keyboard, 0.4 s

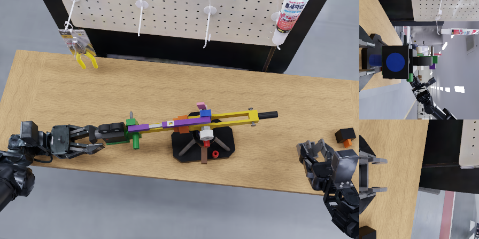R 362 947 281, -10 49 87, 99 -2 12, 46. L -219 934 304, 100 -5 7, 7 1 -100, 32. Camera 1164, 0 93 36, 100 0 0

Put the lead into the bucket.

R> a18 f2 s2 e6 x45
